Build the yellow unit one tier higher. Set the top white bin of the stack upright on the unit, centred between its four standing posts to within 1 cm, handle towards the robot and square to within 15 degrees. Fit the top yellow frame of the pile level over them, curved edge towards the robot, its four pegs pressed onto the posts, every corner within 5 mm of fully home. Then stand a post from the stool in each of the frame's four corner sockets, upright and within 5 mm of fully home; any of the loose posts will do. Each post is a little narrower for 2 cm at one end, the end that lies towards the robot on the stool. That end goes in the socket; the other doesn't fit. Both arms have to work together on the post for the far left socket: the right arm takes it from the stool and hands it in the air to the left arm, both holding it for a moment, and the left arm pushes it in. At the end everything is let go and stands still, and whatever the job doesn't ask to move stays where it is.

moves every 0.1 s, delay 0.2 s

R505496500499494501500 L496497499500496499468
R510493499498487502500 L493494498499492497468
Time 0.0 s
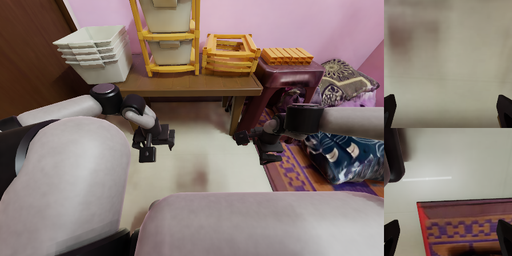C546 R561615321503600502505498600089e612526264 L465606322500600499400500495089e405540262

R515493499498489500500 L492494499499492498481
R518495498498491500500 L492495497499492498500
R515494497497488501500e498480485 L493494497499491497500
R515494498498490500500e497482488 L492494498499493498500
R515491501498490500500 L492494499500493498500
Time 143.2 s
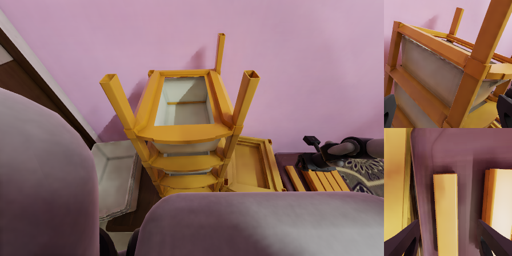C546 R623644325502597526600500494052e616526266 L434560296566486574568471433089e430500211

R501508502
R500507502
R500506502
R500505502
R500505501
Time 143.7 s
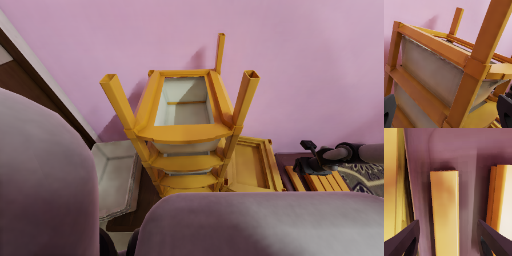C546 R624650325502597526600499494052e615531268 L434560296566486574568471433089e430500211

R500505502
R500504502
R499502502
hold
R500499503
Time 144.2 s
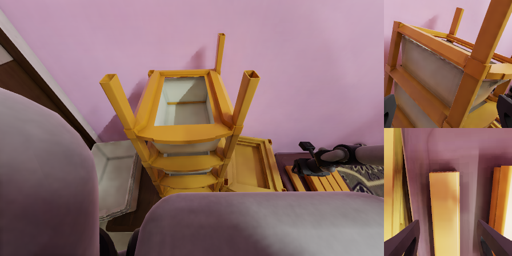C546 R624652324502597525600499494052e615532269 L434560296566486574568471433089e430500211

R500499502
R501499502
hold
hold
hold
hold
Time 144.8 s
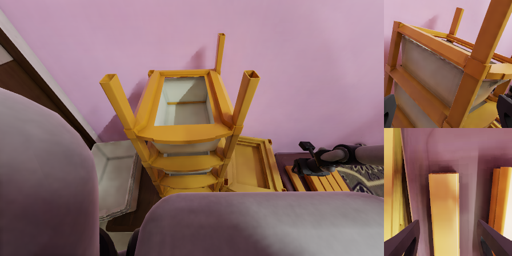C546 R624652325502597526600499494052e615532270 L434560296566486574568471433089e430500211

R499502500
R499504500
R499506500499499500500
R499505500
R499505500
R499506499500499501500
R499505498
R499504499
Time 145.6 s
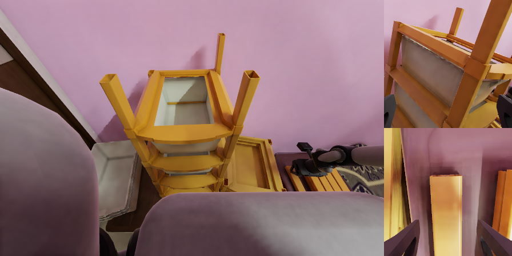C546 R623655325501597525600500496052e615535271 L434560296566486574568471433089e430500211

R499504500500499499500
R500506500
R500506499
R501505499
R500505500
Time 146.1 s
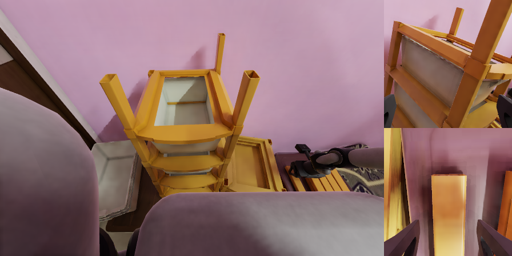C546 R623658325501597525600500497052e614536272 L434560296566486574568471433089e430500211

R500504501500499500500
R500504500
R500505500
R500505500
R499506499
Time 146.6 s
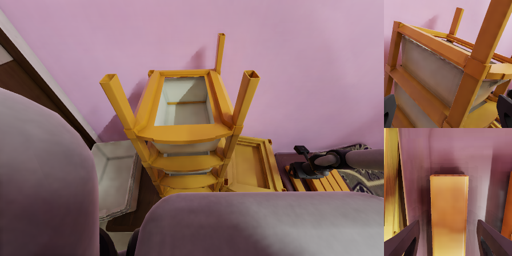C546 R623660325501597525600500498052e614538272 L434560296566486574568471433089e430500211

R500505500
R500505500
R500504500
R499503500500500500470
R500501500500500500470
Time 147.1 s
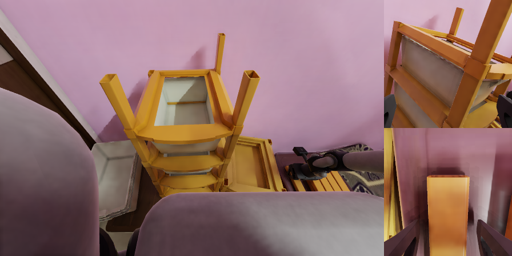C546 R623663325501597525600500498052e614540273 L434560296566486574568471433089e430500211

R500499500500500500483
R500499500500500500491
R500499500500500500491
R500499500500500500491
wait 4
R500495500
R500490500
R501482501
R501477500
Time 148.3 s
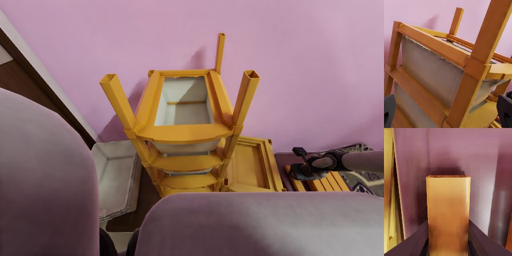C546 R622662326500597526600500498032e614538272 L434560296566486574568471433089e430500211

R500461499
R499446502501500500490
R496438509506496502490
R492439510510492503490
R486443507511490505490
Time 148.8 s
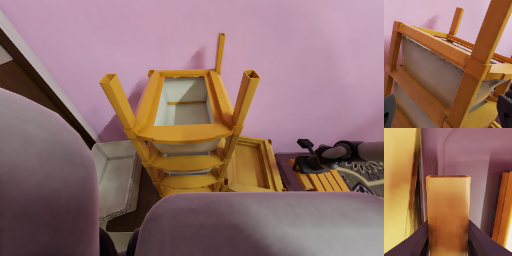C546 R620641328498596529600502501032e615526265 L434560296566486574568471433089e430500211

R485443508511491505490
R485441511511491505490
R484441512511490505490
R484443510511490505490
R484444508511490505490
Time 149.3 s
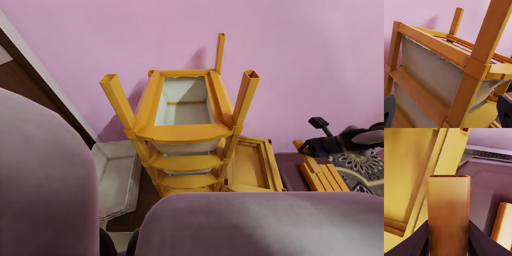C546 R612616332483589543598509519032e615511251 L434560296566486574568471433089e430500211

R484443509511490505490
R484442509511491505490
R483441511511491505490
R482442510511490505490
R482443509511490505490
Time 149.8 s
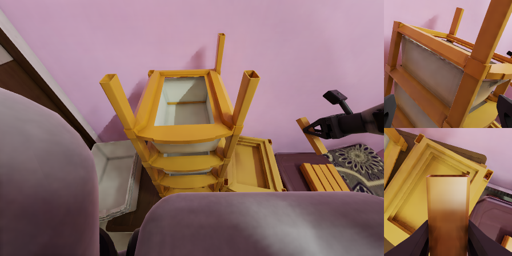C546 R602585337464575555590514540032e612503236 L434560296566486574568471433089e430500211

R482443509511490505490
R480443510511490505490
R477444510512489506490
R472446511513489507490
R468449511512489507490
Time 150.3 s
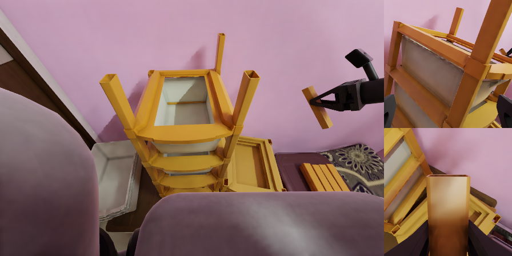C546 R592558341447560559580512559032e610501229 L434560296566486574568471433089e430500211

R462453512512488506490
R456456513512488506490
R457468511509490505490
R462476509506493504490
R466480508504495503490
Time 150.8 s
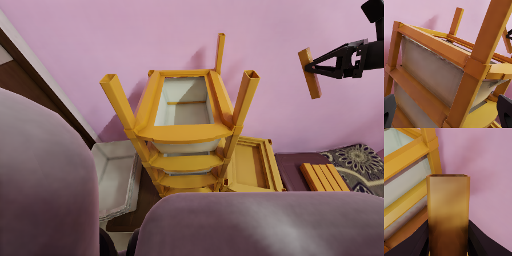C546 R575536347430542558566507575032e610500230 L434560296566486574568471433089e430500211

R477485506504497502490
R475488506504497502490
R470489508504497502490
R462487509504496502490
R472489506503497502490
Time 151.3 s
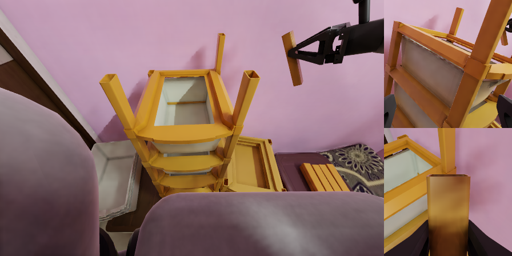C546 R563530350426536556562504579032e611499234 L434560296566486574568471433089e430500211

R474492505503497502490
R469493507504497502490
R460493508504495503490
R471496504502496502490
R474497505502497502490
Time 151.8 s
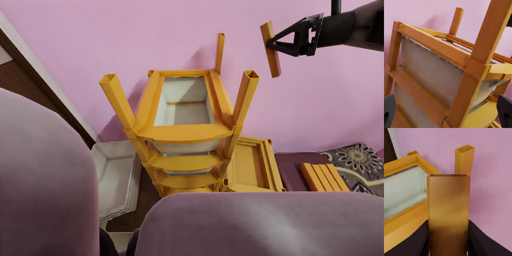C546 R545525354421530553556500583032e611499243 L434560296566486574568471433089e430500211

R469494508504498502490
R460494508504496503490
R471497504502497502490e502505520
R473497505502497502490e501506520
R471499507502497502490
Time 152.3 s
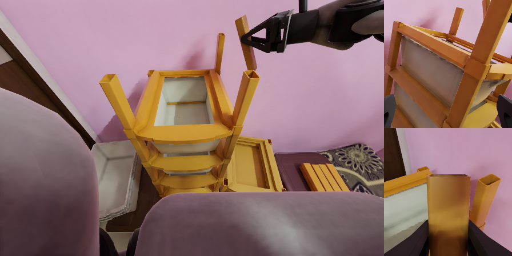C546 R530522356417524550550497586032e610500253 L434560296566486574568471433089e430500211

R464500508503496502490
R475499507503498502490
R476496507503498502490
R472495509503498502490
R464494509504497502490
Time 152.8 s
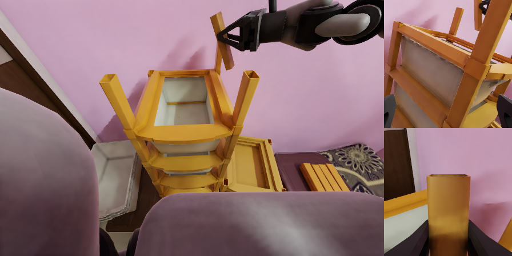C546 R517521359413519546546495589032e608502264 L434560296566486574568471433089e430500211

R474497505503497501490
R475496507503498502490
R472495510504498502490
R463494509504496502490
R473497505502497502490
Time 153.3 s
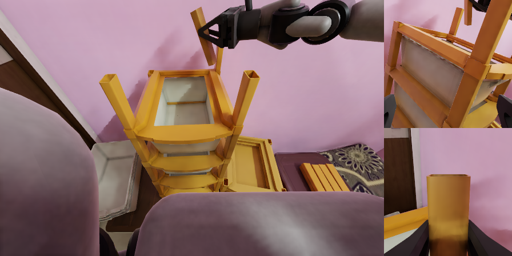C546 R502519362411514543542490590032e604504275 L434560296566486574568471433089e430500211

R475496507503498502490
R472495510504498502490
R464494509504497503490
R473496504502497502490e487511521
R474499505502498502490e486512520
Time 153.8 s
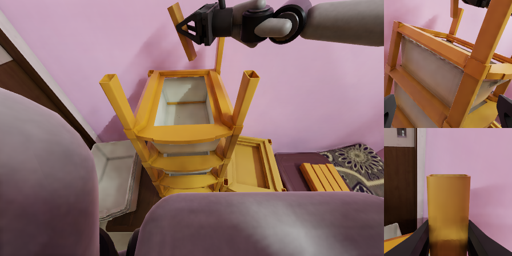C546 R487517365408509538536486592032e596508287 L434560296566486574568471433089e430500211

R471501508503498502490
R464502506503497502490
R472501502502498501490
R480503502
R484505503
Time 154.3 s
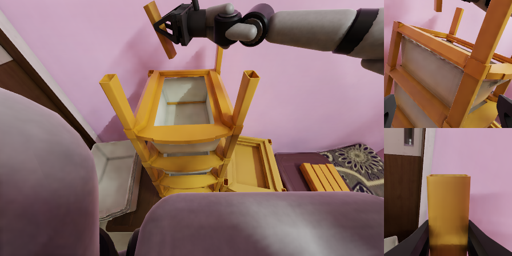C546 R472517367406505533532483593032e588513296 L434560296566486574568471433089e430500211

R484507502
R485506500
R489506501
R493506503
R494505502
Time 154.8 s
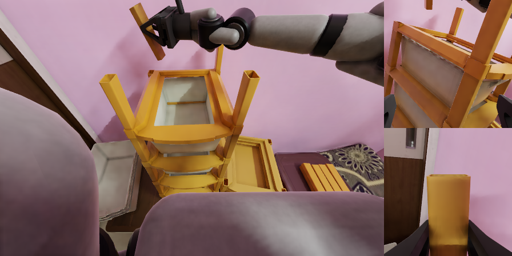C546 R466518367406504533532482593032e582514300 L434560296566486574568471433089e430500211

R495504502
R495504502
R496505502
R496504502
R496504502
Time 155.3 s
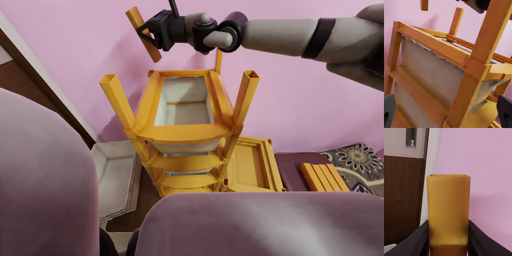C546 R462520367406504534532482593032e580516301 L434560296566486574568471433089e430500211

R498502502e499505503
R500502502
R501502502
hold
hold
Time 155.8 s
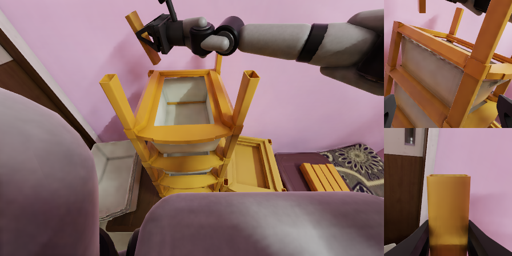C546 R462522368406504534533483593032e579517302 L434560296566486574568471433089e430500211

hold
hold
hold
L499497504502501507460
L497494507505502515460
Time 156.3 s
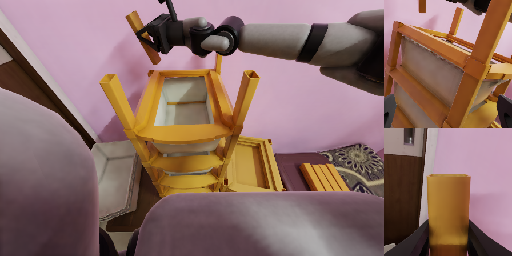C546 R462522368406504535533482593032e579517302 L434560296566486574568471433089e430500212

L495492510507503519475
L494493509506503518495
L495493510506503518500
L496493510506503518500
L496493510506503518500
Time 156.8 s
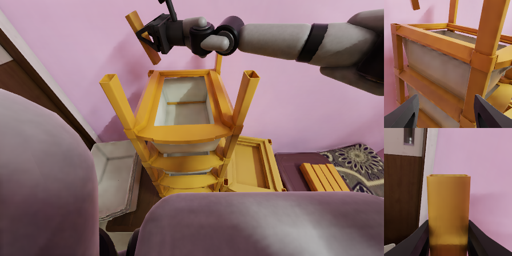C546 R462522368406504535533482593032e579517302 L433558299571498570570494429049e430500212

L496492510507503519500
L496492510507503519500
L496492510507504518500e499496505
L496492509507504518500e499495504
L496494509506503518500
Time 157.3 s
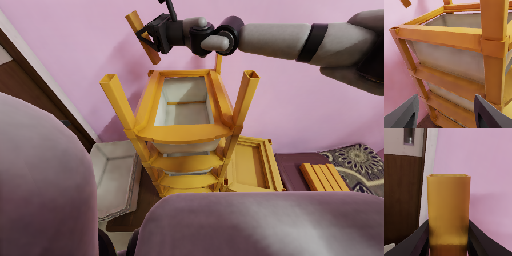C546 R462522368406504535533482593032e579517302 L431554304574516566561527425049e429499212

L496495508505502518500
L495492509506502518500
L496491509507503518500
L496492509507503518500
L496491510507503518500
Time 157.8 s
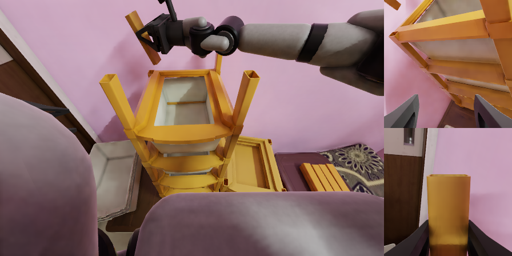C546 R462522368406504535533482593032e579517302 L430552308571531563545550426049e429498213

L497492510506503518500
L498491511507503519500
L500491510507503518500
L502490511507504518500
L501490511507504518500
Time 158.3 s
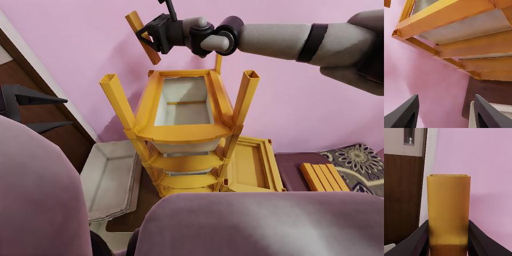C546 R462522368406504535533482593032e579517302 L428549312561547564521568430049e430498210

L502490511507503518500
L502490510507503518500
L503487513509505516500
L503484517510507515500
L506483520511508514500
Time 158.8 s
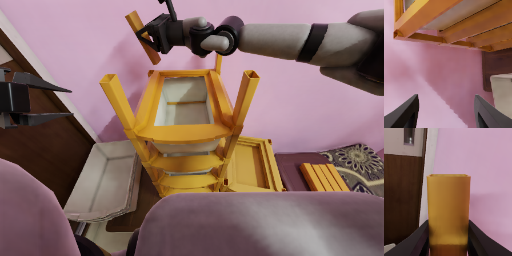C546 R462522368406504535533482593032e579517302 L428545318547557567490579439049e430500208

L506481521512509514500
L507482521512509514500
L509481521512509513500
L511481521511509513500
L511480521512508513500
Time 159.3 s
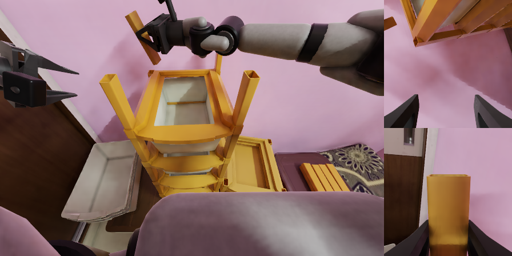C546 R462522368406504535533482593032e579517302 L432537327544556570462583459049e427500213

L514481520512509513500
L515482519512509514500
L517481520512509514500
L519481519512510513500
L519481519511510513500
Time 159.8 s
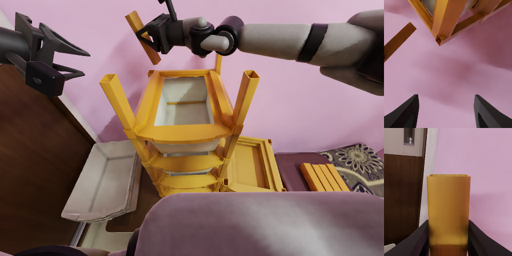C546 R462522368406504535533482593032e579517302 L437529337541552575438576481049e424499219

L518481519511509513500
L518480520512509513500
L519481519512510513500
L519481519512510514500
L518481519512510514500
